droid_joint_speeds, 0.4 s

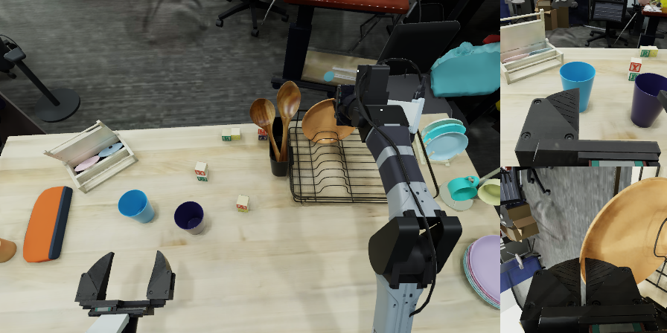R joints -3 138 134 -36 0 89, 666 -285 174, 77 -4 -64, -64 3 -77, 4. L joints -2 -1 0 -3 0 -1, 263 239 176, 100 -3 -3, -3 -100 1, 93. Camera 147 -1 777, 47 -3 -88, -6 -100 0

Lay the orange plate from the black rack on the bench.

[0.02, -0.54, -0.33, -0.11, 0.00, -0.22, 1.00, 0.00, 0.00, 0.00, 0.00, 0.00, 0.00, 0.00]
